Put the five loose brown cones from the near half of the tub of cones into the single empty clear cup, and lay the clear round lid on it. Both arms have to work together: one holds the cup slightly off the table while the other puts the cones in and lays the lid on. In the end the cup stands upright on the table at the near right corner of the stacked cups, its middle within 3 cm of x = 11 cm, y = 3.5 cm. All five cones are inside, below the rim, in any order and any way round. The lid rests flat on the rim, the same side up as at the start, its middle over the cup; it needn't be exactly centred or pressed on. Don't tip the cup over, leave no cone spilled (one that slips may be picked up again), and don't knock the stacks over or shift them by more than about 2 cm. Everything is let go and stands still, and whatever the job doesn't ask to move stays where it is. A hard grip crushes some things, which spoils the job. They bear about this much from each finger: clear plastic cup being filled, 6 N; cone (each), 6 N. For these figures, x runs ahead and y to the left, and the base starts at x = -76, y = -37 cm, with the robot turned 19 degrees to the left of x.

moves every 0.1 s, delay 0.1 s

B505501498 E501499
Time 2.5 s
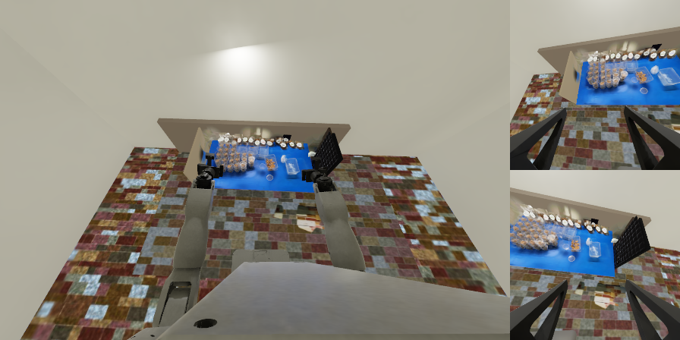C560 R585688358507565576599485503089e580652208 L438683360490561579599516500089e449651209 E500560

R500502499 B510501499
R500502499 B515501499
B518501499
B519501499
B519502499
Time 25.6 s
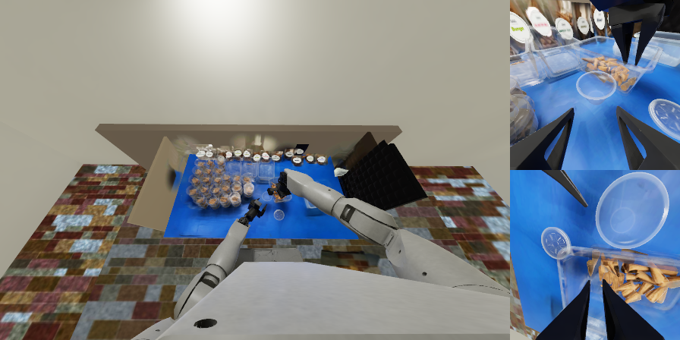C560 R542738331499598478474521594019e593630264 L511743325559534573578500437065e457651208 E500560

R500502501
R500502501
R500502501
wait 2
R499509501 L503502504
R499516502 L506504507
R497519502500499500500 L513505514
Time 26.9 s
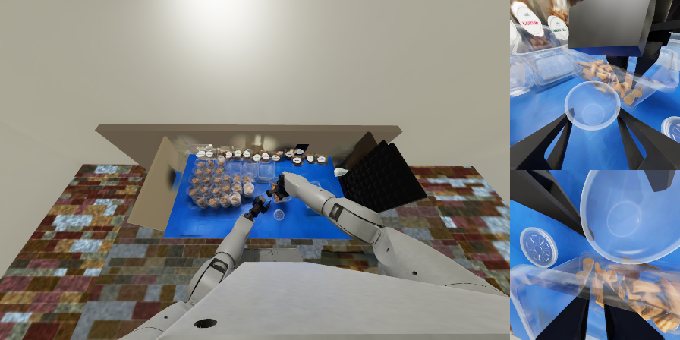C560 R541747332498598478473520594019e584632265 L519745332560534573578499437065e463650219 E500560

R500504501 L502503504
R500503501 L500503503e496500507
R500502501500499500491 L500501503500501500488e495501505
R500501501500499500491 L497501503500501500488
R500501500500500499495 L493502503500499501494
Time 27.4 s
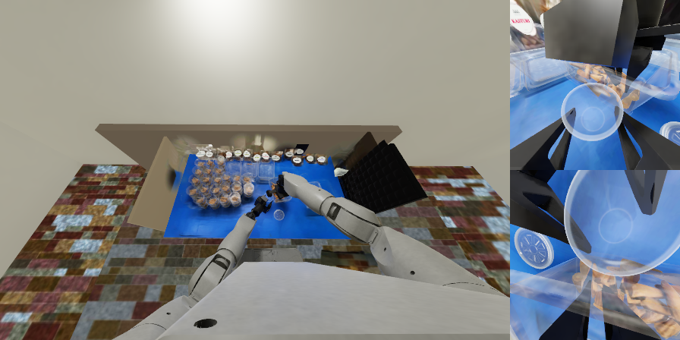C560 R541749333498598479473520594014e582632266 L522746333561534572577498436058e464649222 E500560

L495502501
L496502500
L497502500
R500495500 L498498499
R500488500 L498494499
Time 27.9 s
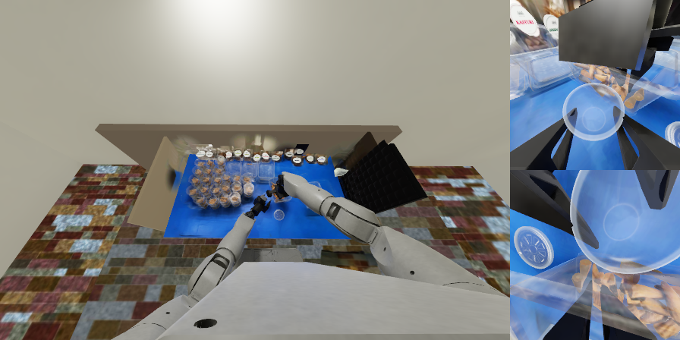C560 R541748333499598479473520594012e583631266 L521746334560534572577499436056e463649222 E500560

R501472500 L496492488500506500500
R506460500 L493492478500513500500
R510456500502505502500 L487497469500517501500
R512456500504509504500 L484501465500519501500
R511468498503508503500 L487502465499519501500
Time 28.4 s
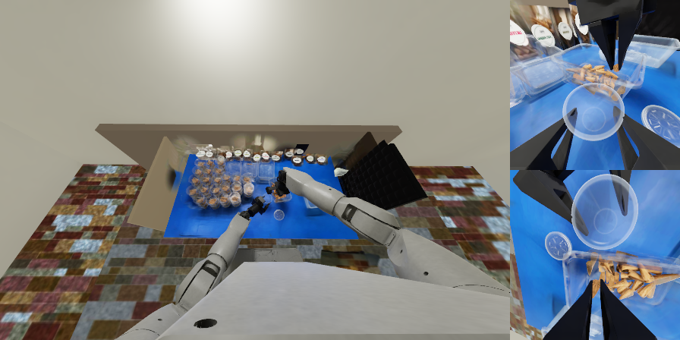C560 R540731333496598481475518595012e595629264 L518741326573533560564500423056e454650216 E500560

R510482493501505502500 L488500469500517500500
R504495493 L492499480501512500500
R500499494 L495500486500508500500
L498500492500505500500
L502499497
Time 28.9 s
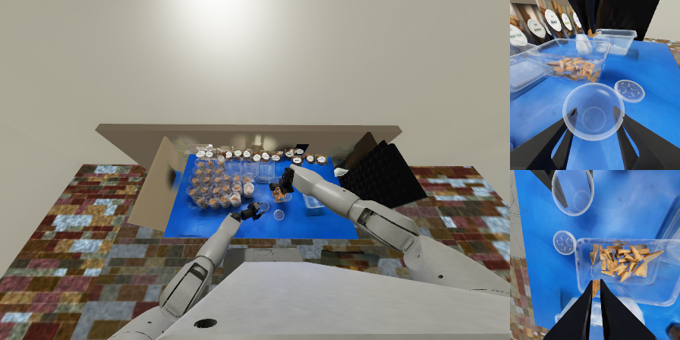C560 R543724332493598483481515597012e605628260 L513741315584535542544500410056e444650214 E500560

L502500499
L503500498
L503500498
L502500499
hold
hold
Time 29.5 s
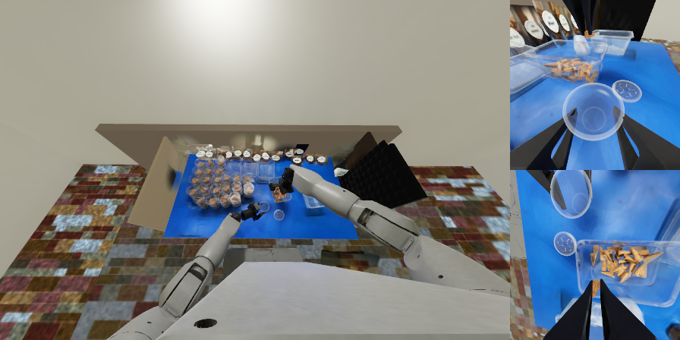C560 R542723332492598483481515597012e605628260 L514741314585534541543500410056e444650214 E500560

hold
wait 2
R491501495501505503500
R481500491501509506500
R465502480500514512500
R471502482500512510500
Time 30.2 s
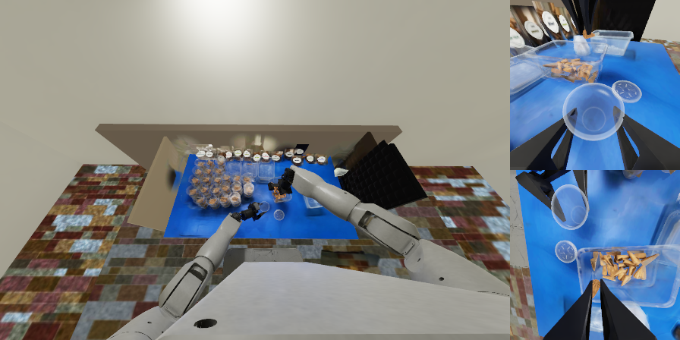C560 R537722331485598486490513599012e605630257 L514741314585534541543500410056e444650214 E500560

R467504476500513511500
R471503482500510509500
R457503476500517514500
R443505470501525520500
R446518470501520517500e470529448
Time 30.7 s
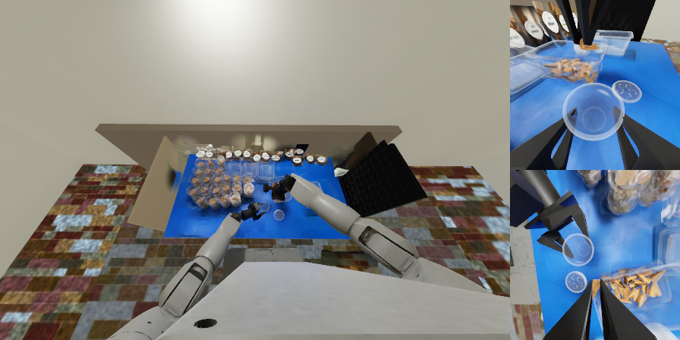C560 R524722324464593494512511599012e603637244 L514741314585534541543500410056e444650214 E500560

R453533467499513512500e466524460
R466533473498506506500e472516477
R482521485498501502500
R496506502500500501508
R503498512502501500508
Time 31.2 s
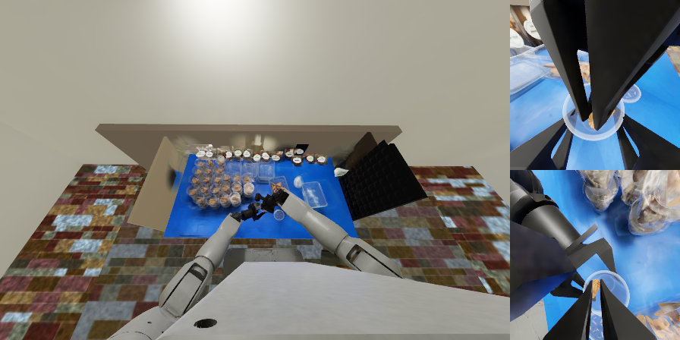C560 R508733312452588498524515596013e593644231 L514741314585534540543500410056e444650214 E500560

R501499507502500500506
R500501503
R500501502
R500501502
R501496502
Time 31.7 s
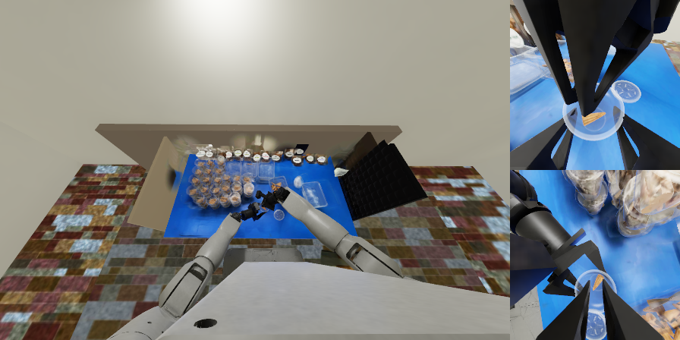C560 R509731315451587500525514596019e593644232 L514741314585534540543500410056e444650214 E500560

R502490502
R511480506500499499500
R517473510500497497500
R534481522503487489500
R543491531505480485500
R536494532505484488500
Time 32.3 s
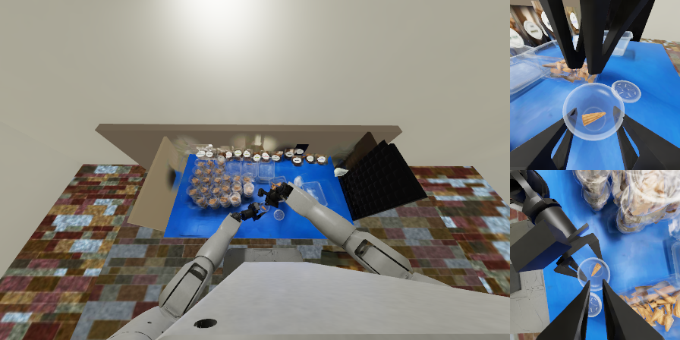C560 R516724317458591495515512598019e600640237 L514741314585534540543500410056e444650214 E500560

R539497534505484487500
R529499524503487490500
R534501525503485488500
R525500520503488491500
R529509524503487489500
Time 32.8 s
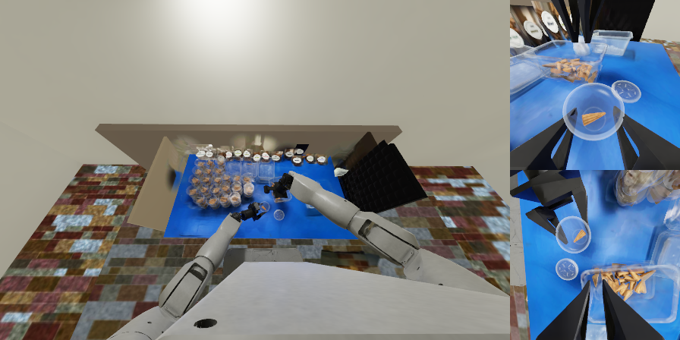C560 R531724328479597491489506599019e604632252 L514741314585534540543500410056e444650214 E500560

R534519528504484488500
R525533519502490491500
R505536511501498498500
R493533501
R491527495
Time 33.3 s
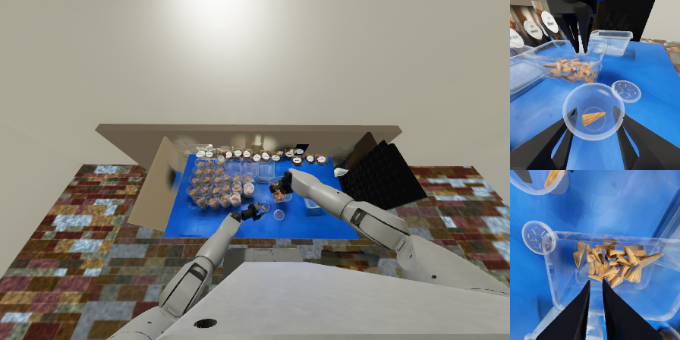C560 R544736338493600494475504597019e600630260 L514741314585534540543500410056e444650214 E500560

R495519496
R496513499
R498509500
R498507500
R497505500
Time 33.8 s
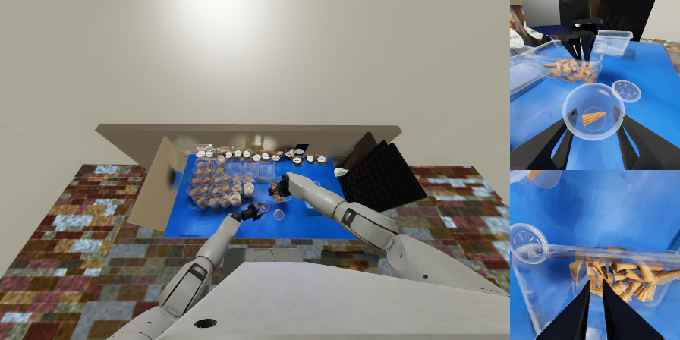C560 R542743336493599493474505597019e594632260 L514741314585534540543500410056e444650214 E500560

R497504500
R497502500
R497501500
R498501500
R498502500
R498502500
R498501500
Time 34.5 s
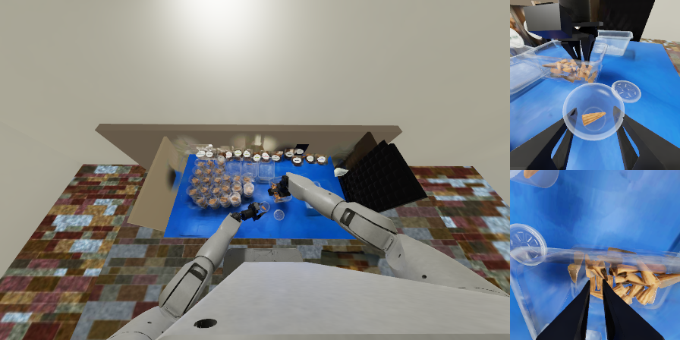C560 R542744336493599493474505597019e593632261 L514741314585534540543500410056e444650214 E500560

hold
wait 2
R500506500500499500500
R500510501500498500500
R499511501
R498509501
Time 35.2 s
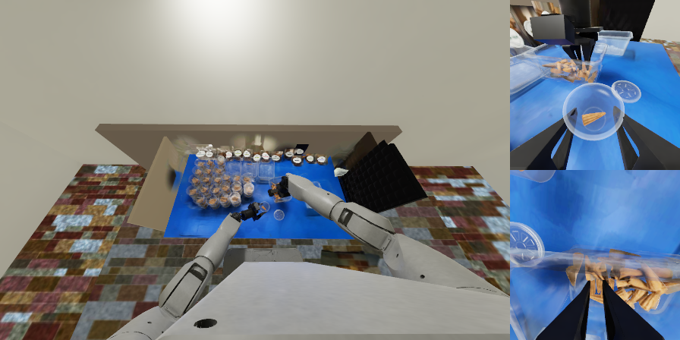C560 R542746336493599493473505596019e591632261 L514741314585534540543500410056e444650214 E500560

R498506501
R498506502
R500506499
R500506498
R500504498500499500491
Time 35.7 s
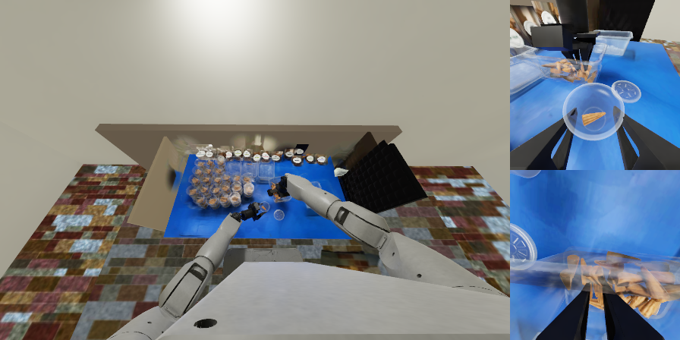C560 R541748337493599493473504596019e588633262 L514741314585534540543500410056e444650214 E500560

R500502499500499500491
R500502500500500500495
hold
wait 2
R500495500
R500488500
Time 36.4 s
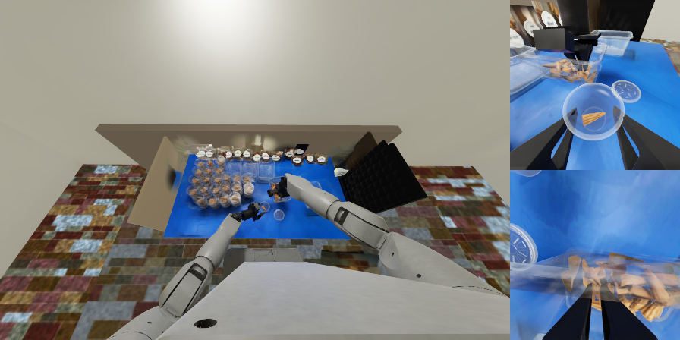C560 R541748337492599493472505596012e589633262 L514741314585534540543500410056e444650214 E500560

R501472498
R506459498
R509455495496504499500
R511455493491509498500
R506466495493508499500
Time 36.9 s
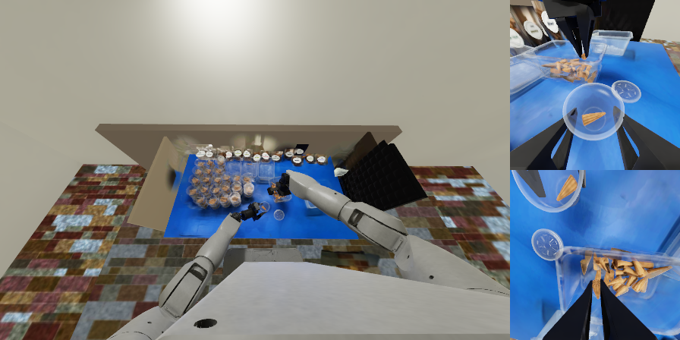C560 R541733333494599488475510596012e599630260 L514741314585534540543500410056e444650214 E500560

R503476500496505500500
R502488500498502501500
R502495500
R502499500
hold
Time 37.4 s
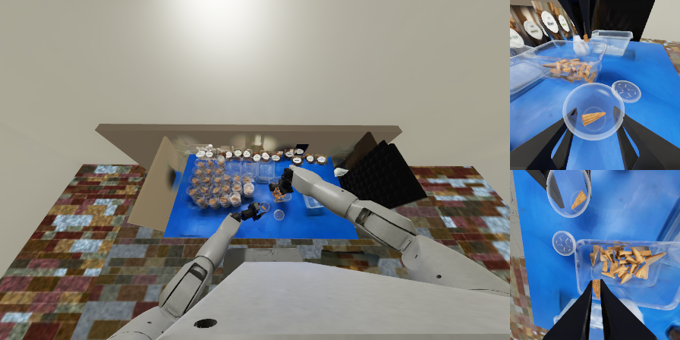C560 R542725332493598483480515597012e604628260 L514741314585534540543500410056e444650214 E500560

hold
hold
hold
hold
hold
hold
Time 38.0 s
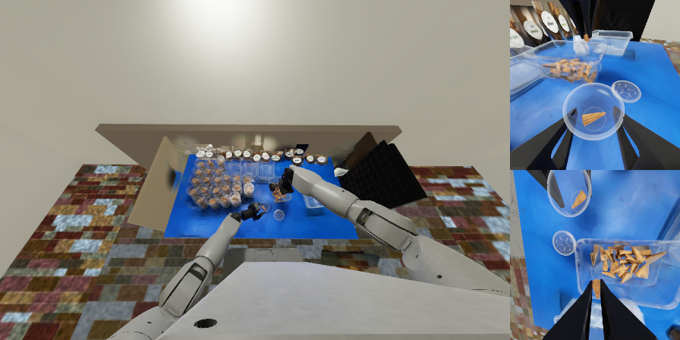C560 R542725332493598483481515597012e604628260 L514741314585534540543500410056e444650214 E500560

hold
R491500495500502503500
R482500489499503506500
R464500475498505512500
R450501464498507517500
R439505453497507520500
R437509449496508521500
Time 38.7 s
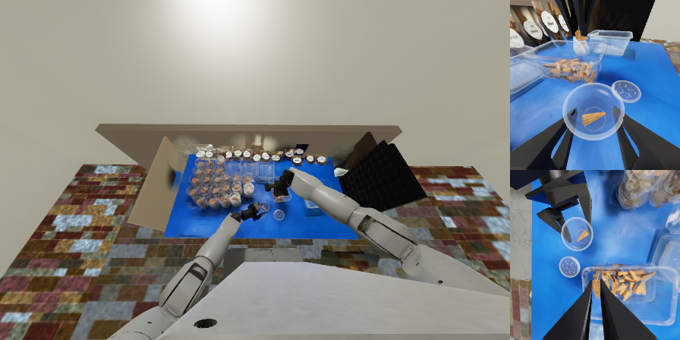C560 R528721326472595485487512598012e603632253 L514741314585534540543500410056e444650214 E500560

R450521460497505515500
R464532471498501508500
R482527489
R491516498
R496506502500500500508
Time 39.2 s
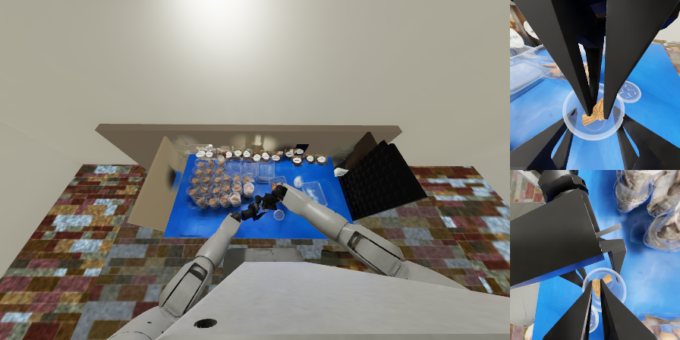C560 R509732311454587483491514599012e596640242 L514741314585534540543500410056e444650214 E500560

R498503501500500500508
R499501501500500500506
R498501501
R498501501
R498501501
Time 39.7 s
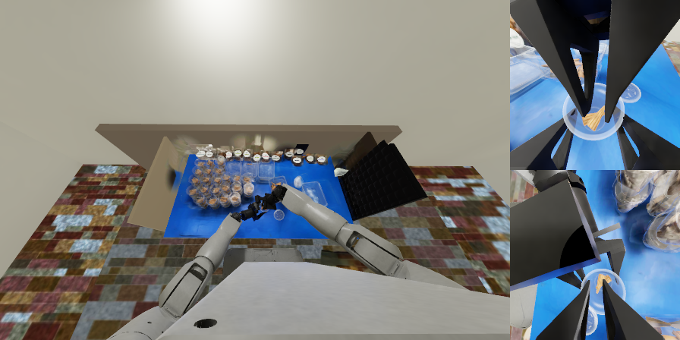C560 R509732311454587483491514599019e595640242 L514741314585534540543500410056e444650214 E500560

R500495501
R502490502
R511480507501499498500
R521473512501499496500
R541481526502496488500
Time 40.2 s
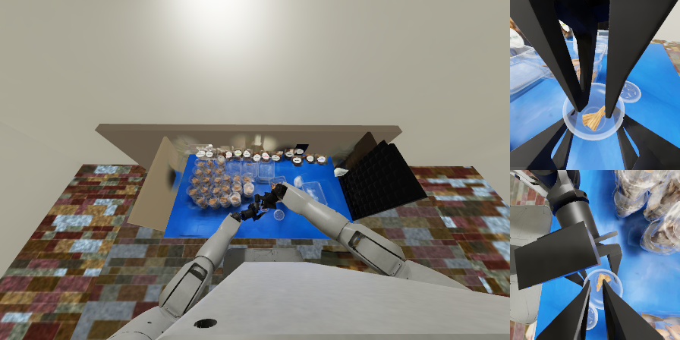C560 R510727312455588482490514598019e597639244 L514741314585534540543500410056e444650214 E500560

R555492538504493481500
R559496547505493479500
R559497547505493479500
R555509542504493480500
R550520538503494482500
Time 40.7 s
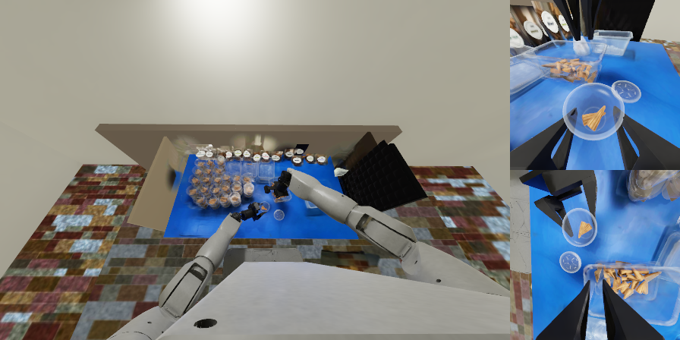C560 R535723329486598485482513598019e603631257 L514741314585534540543500410056e444650214 E500560

R529532523502497490500
R505540506
R494538495
R492530492
R497520495
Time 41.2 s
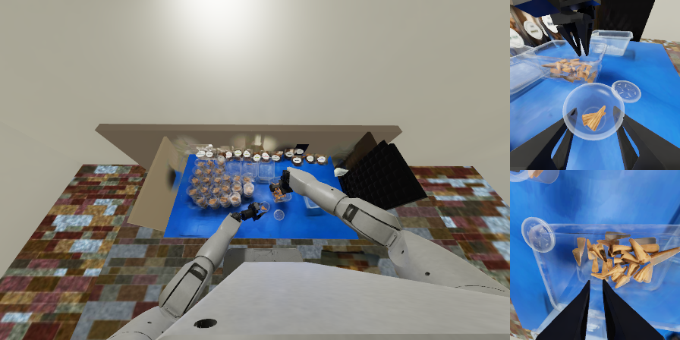C560 R546738338499599487480513597019e594630264 L514741314585534540543500410056e444650214 E500560

R500514497
R500510498
R501508499
R499506499
R498504499
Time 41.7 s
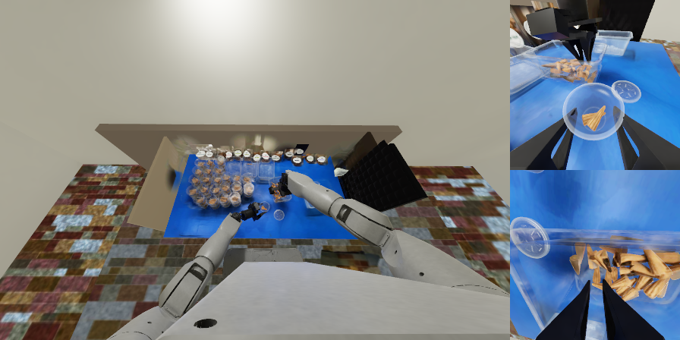C560 R546743337500599486480513597019e590631264 L514741314585534540543500410056e444650214 E500560

R498503499
R499503499
R500502499
R500502499
R500502499
R499506499
R499511499
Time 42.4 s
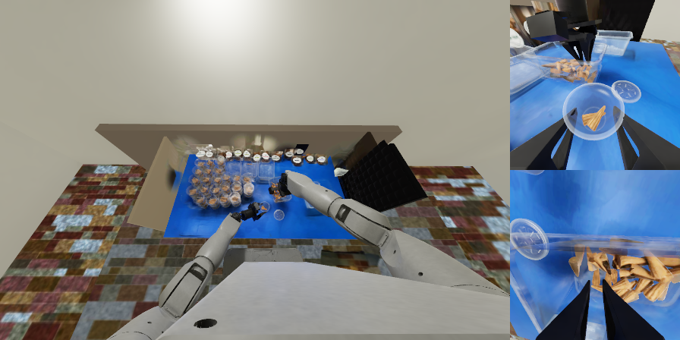C560 R545744337500599486480513597019e589631264 L514741314585534540543500410056e444650214 E500560

R499512499
R498511499
R498508500
R499507500
R499505500
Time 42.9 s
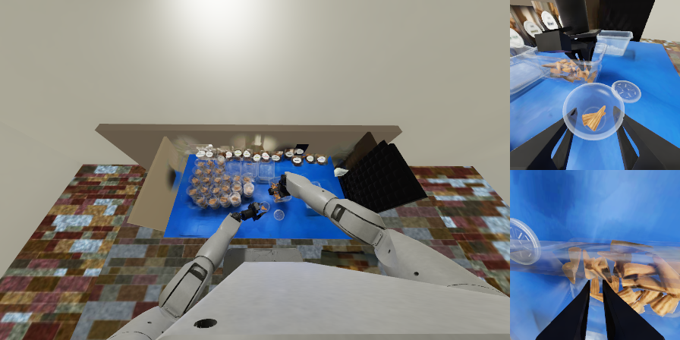C560 R545749336499599486480513597019e585632264 L514741314585534540543500410056e444650214 E500560

R500504499
R500502499500500500490
R500502500500500500490
R500501500500500500494
hold
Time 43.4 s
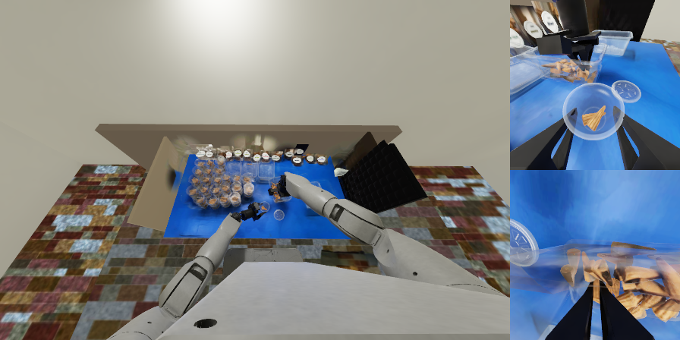C560 R545749336499599486480513597009e584632264 L514741314585534540543500410056e444650214 E500560

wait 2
R500495500
R501488500
R501471499
R505459499
R507454497499502502500
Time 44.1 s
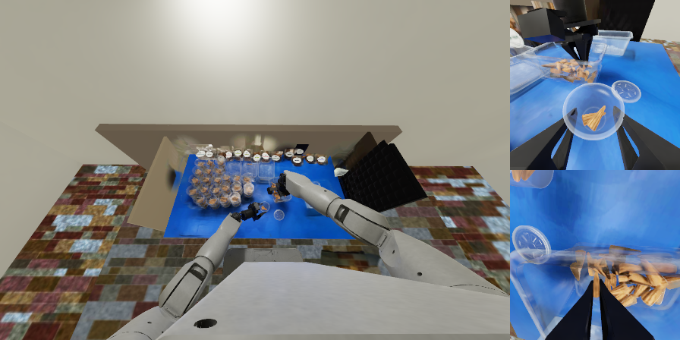C560 R543741336499599486479513597009e590631263 L514741314585534540543500410056e444650214 E500560

R506454496498503505500
R505467496498503504500
R505481495498502502500
R502493495
R500499496
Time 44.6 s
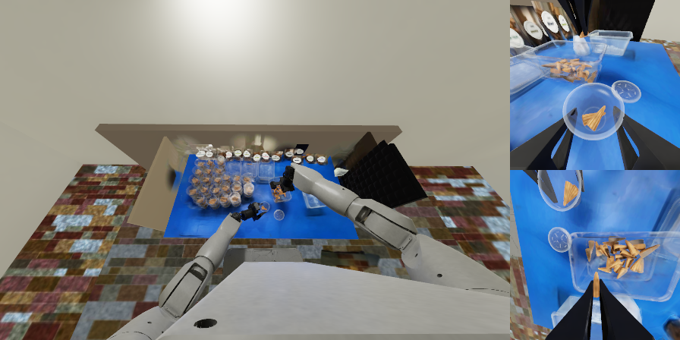C560 R544724335493598484482515597009e604627261 L514741314585534540543500410056e444650214 E500560

R501501498
R500502498
R500502498
R500502498
R501501498
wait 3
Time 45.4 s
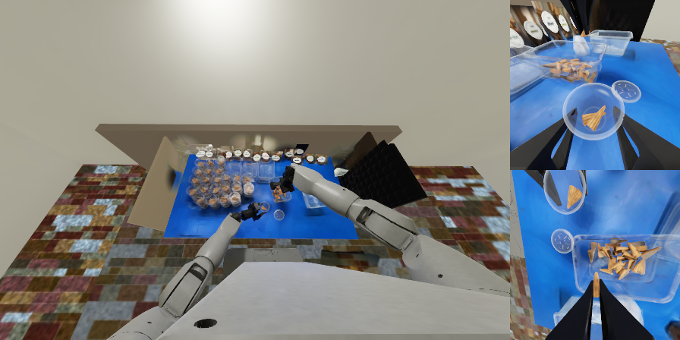C560 R544723334493598483482515597009e604628261 L514741314585534540543500410056e444650214 E500560

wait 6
R491501495499502501500
R483501489498504501500
R464502475495509502500
R448501466492512504500
R435503459491514506500
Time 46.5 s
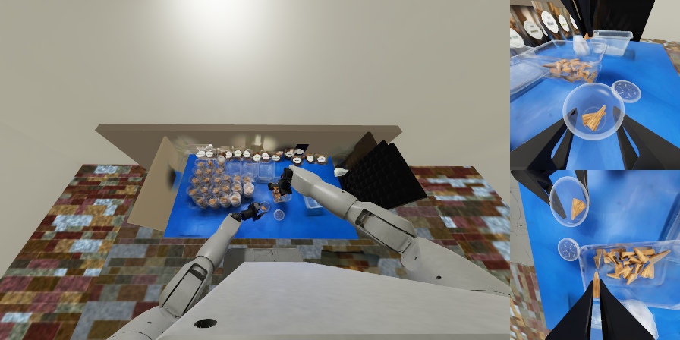C560 R538723329490597480493520598009e602630259 L514741314585534540543500410056e444650214 E500560

R432505457490515505500
R449519466493509503500
R466530480498503502500
R484527491
R494517496
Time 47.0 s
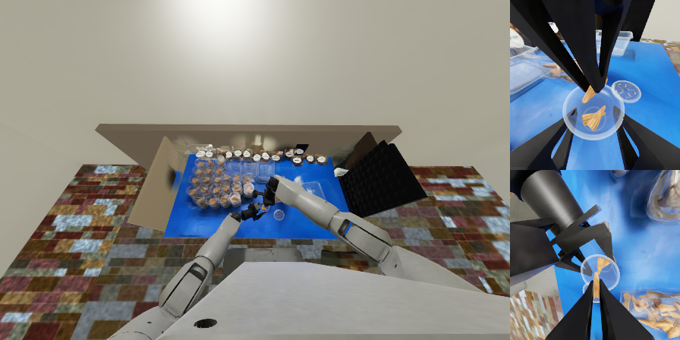C560 R513730313481594472507530595009e589638252 L514741314585534540543500410056e444650214 E500560

R499507501500500500511
R499502504500500500511
R497500503500500501507
R497500503e495503498
R497500502
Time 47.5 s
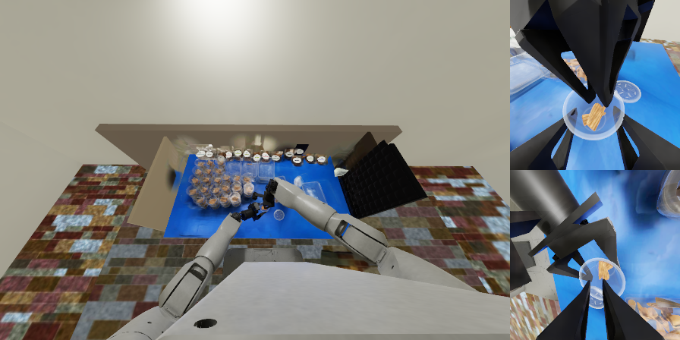C560 R514733312481594471508531595019e587639251 L514741314585534540543500410056e444650214 E500560

R497501501
R499496499
R502488502
R513478510504498499500
R525472518508497498500
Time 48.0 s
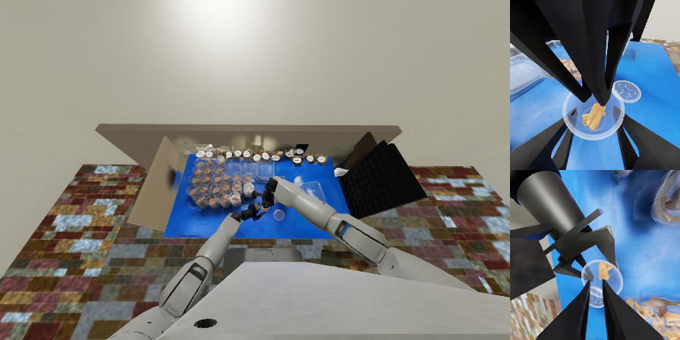C560 R512730313480594471507531595019e589638251 L514741314585534540543500410056e444650214 E500560

R546481535518492496500
R559493548526488495500
R563501550530485495500
R563505545529485494500
R544525527517491495500
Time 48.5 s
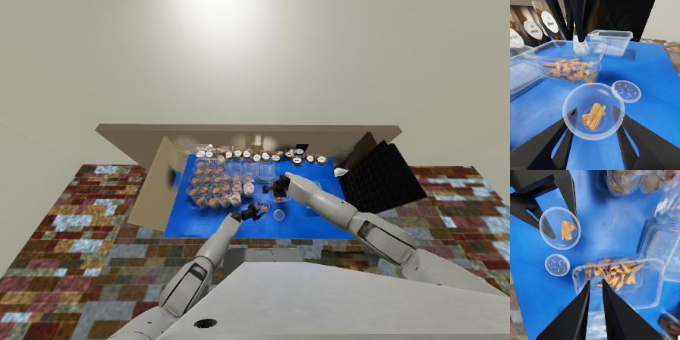C560 R534723333487599507488491599019e604633251 L514741314585534540543500410056e444650214 E500560

R525544511507497498500
R505544502
R495535495
R494522498
R497515501
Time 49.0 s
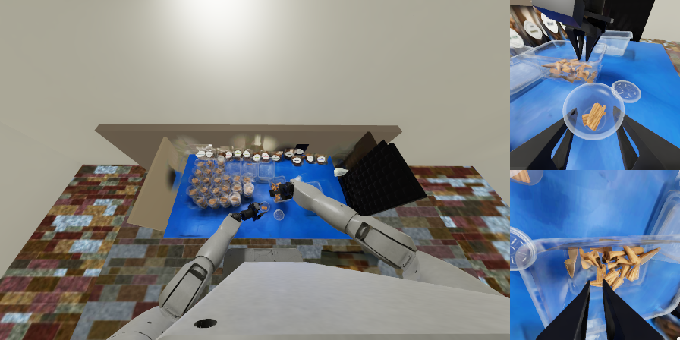C560 R543740337489598518482481596019e603634249 L514741314585534540543500410056e444650214 E500560

R501509502
R502506502
R502504502
R500503502
R499502503
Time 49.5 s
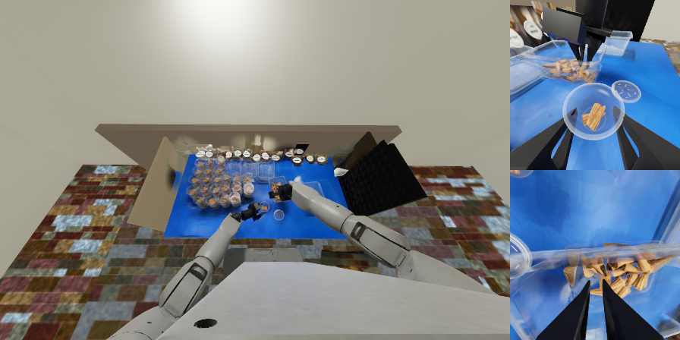C560 R543744337489598518482481597019e600636249 L514741314585534540543500410056e444650214 E500560

R500501502
R500500502
R500500502
R501500502
hold
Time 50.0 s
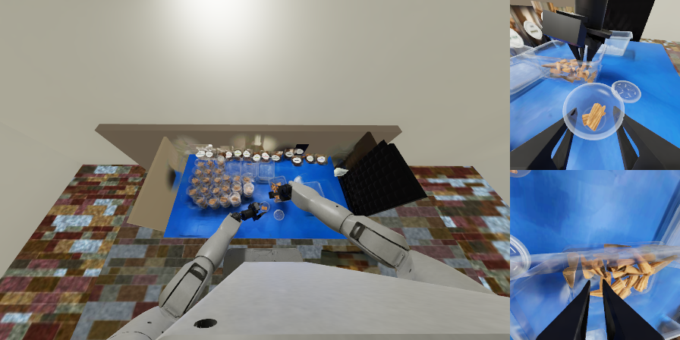C560 R543744337489598518482481596019e600636249 L514741314585534540543500410056e444650214 E500560

hold
hold
hold
R499504505
R499508509500499500500
R498509508
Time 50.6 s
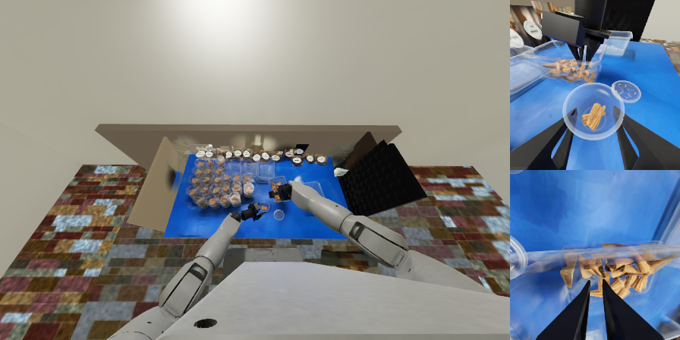C560 R543745338489598518482481596019e599636249 L514741314585534540543500410056e444650214 E500560

R498507508
R499506504
R500506500
R502504497
R502502496
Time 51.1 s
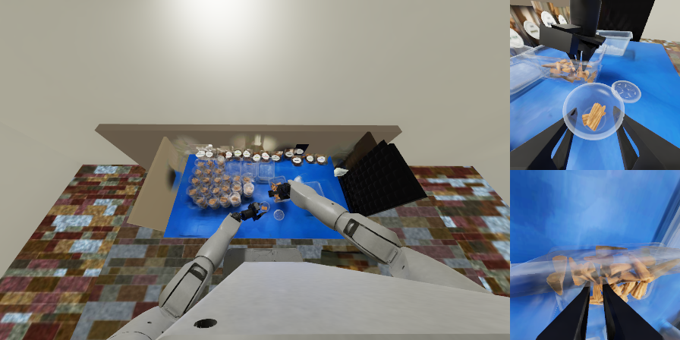C560 R542748340489598518482480596019e595636251 L514741314585534540543500410056e444650214 E500560

R503502494498500499500
R503502492496500499500
R504498494497501499500
R504495497
R504494500
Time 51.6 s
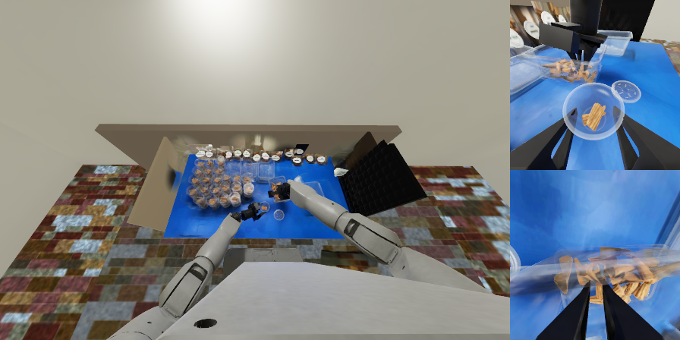C560 R542747339489598515481483597019e596636251 L514741314585534540543500410056e444650214 E500560

R503495501501500500500
R502499505502500500500
R501503508502501500500
R500507507501499500500
R499511503500496500500
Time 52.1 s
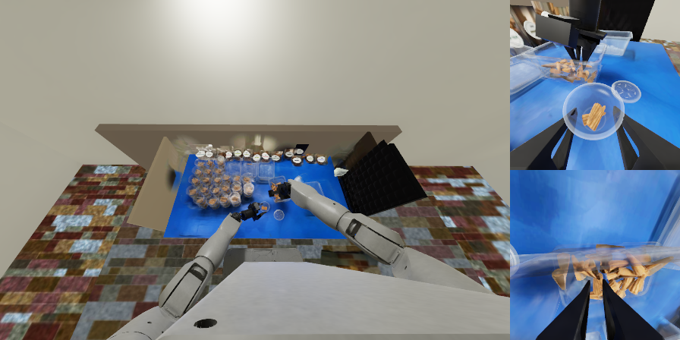C560 R542746340489598517481481596019e596636252 L514741314585534540543500410056e444650214 E500560

R500508503498492499500
R501507501496489498500
R503503500494483497500
R503500500493479497500
R503499502496487498492
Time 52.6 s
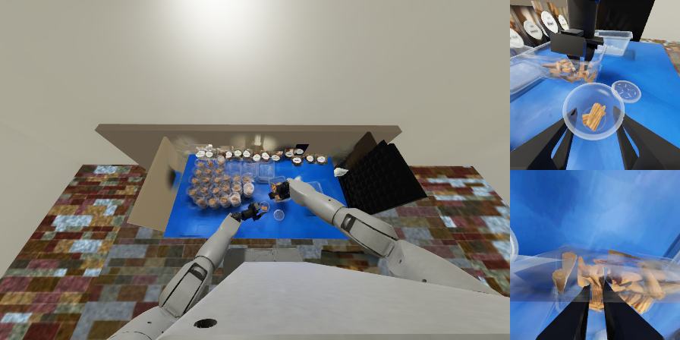C560 R542749339489599507460489591019e593634256 L514741314585534540543500410056e444650214 E500560

R502499505500497499492
R501500502501500500495
R501502499
R502502499
R502502499
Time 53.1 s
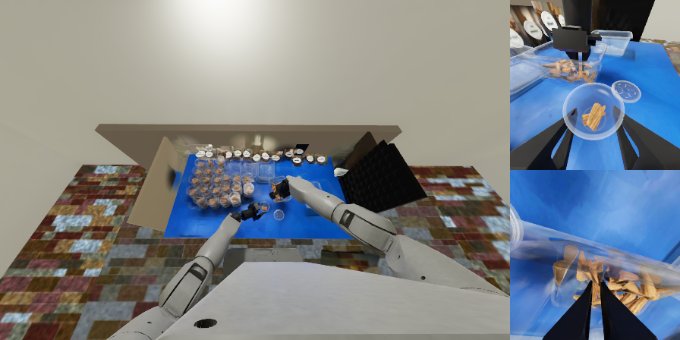C560 R542748340489599505453490588012e593633260 L514741314585534540543500410056e444650214 E500560

R499495497498500498500
R497489494495500497500
R496470495494504498500
R499455497494508498500
R505450498491515498500
R510455497488522498500
